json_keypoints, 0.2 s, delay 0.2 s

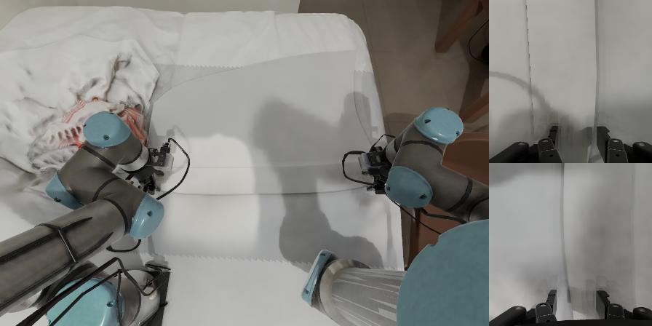R 364 -351 33, 0 0 -100, 99 13 0, 47. L 329 297 32, 0 0 -100, -100 2 0, 47. Camera 81 1 757, 41 4 -91, 6 -100 -2
{"right": {"points": [364.0, -350.7, 153.3, 330.7, -355.1, 33.3, 397.6, -346.6, 33.4]}, "left": {"points": [328.7, 297.1, 152.3, 295.4, 297.6, 32.2, 362.5, 296.6, 32.3]}}

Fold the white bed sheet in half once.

{"right": {"points": [364.1, -350.6, 147.4, 332.5, -354.8, 27.4, 396.0, -346.8, 27.4]}, "left": {"points": [328.5, 296.6, 146.1, 296.2, 297.2, 26.2, 360.0, 296.1, 26.0]}}
